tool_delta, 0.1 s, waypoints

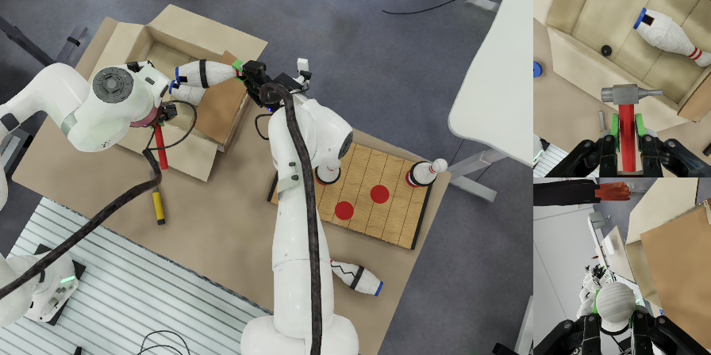R -81 1001 444, -70 29 65, 4 93 -37, 26. L -298 1051 326, -4 99 11, 98 2 20, 18. Camera 1262, -1 99 17, 100 1 0

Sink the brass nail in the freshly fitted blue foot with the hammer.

R436469419495506488474 L418504547500500486482
